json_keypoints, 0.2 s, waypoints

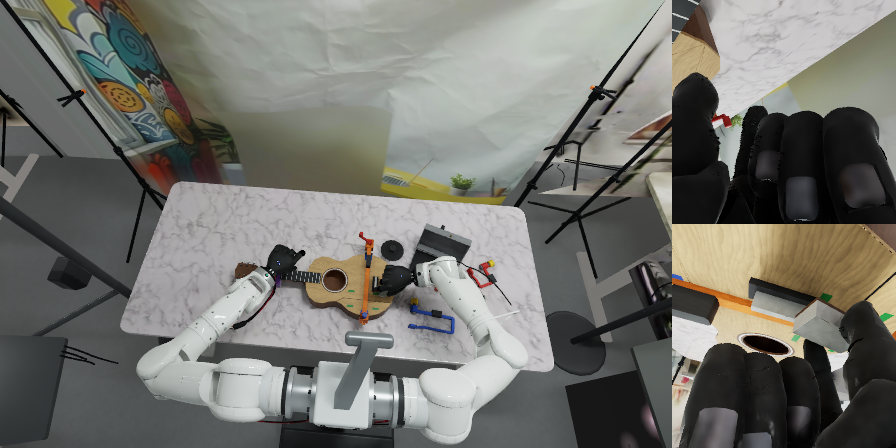R 396 -133 117, -45 29 -85, -31 -94 -16, 24, tips 19 -136 208, 31 -153 191, 12 -122 113, 25 -126 115, 25 -115 98. L 472 198 162, 21 -42 -88, 91 -25 34, 34, tips -18 146 192, -6 179 196, -9 130 109, -4 126 98, 9 126 85. Camera -80 13 1416, 50 3 -87, 7 -100 0
{"right": {"points": [449.8, -167.4, 219.0, 403.1, -112.1, 120.9, 389.6, -153.0, 113.9], "thumb": [19.1, -135.6, 207.8], "index": [31.3, -152.9, 190.8], "middle": [12.3, -121.8, 112.7], "ring": [25.3, -125.8, 114.8], "little": [25.1, -115.0, 98.0]}, "left": {"points": [446.2, 248.1, 267.7, 496.3, 191.5, 170.7, 447.4, 204.7, 152.7], "thumb": [-18.3, 146.1, 191.5], "index": [-6.3, 179.4, 196.3], "middle": [-8.6, 130.1, 108.9], "ring": [-4.0, 126.4, 97.6], "little": [8.6, 125.7, 85.1]}}

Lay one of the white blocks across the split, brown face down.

{"right": {"points": [443.1, -154.1, 220.7, 389.5, -114.9, 120.3, 385.2, -134.1, 117.1], "thumb": [19.0, -135.6, 207.8], "index": [31.2, -153.0, 191.0]}, "left": {"points": [446.1, 248.3, 267.5, 497.4, 191.4, 171.0, 446.1, 205.3, 152.0], "thumb": [-18.0, 146.2, 191.4], "index": [-5.9, 178.7, 196.1], "ring": [-3.9, 126.4, 97.6]}}
